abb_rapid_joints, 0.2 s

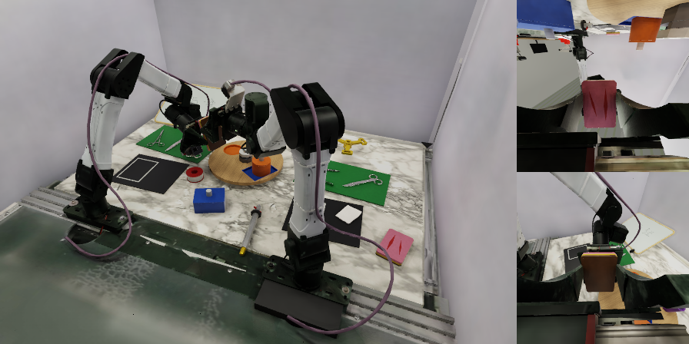R joints 43 96 46 50 -29 0, 290 77 203, 31 95 -1, 95 -31 -1, 66. L joints -10 120 81 -73 68 -65, 292 83 154, -30 -89 -34, 95 -32 1, 66. Camera -473 -370 673, 75 29 -59, 37 -93 0
T_ROB_R: MoveAbsJ [43.0,96.4,45.5,50.1,-29.0,0.0], vmax, fine, tool0;
T_ROB_R: g_MoveTo 66.0;
T_ROB_L: MoveAbsJ [-10.2,120.2,80.7,-73.3,68.2,-64.8], vmax, fine, tool0;
T_ROB_L: g_MoveTo 66.0;

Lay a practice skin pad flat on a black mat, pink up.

T_ROB_R: g_MoveTo 31.1;
T_ROB_L: g_MoveTo 25.2;
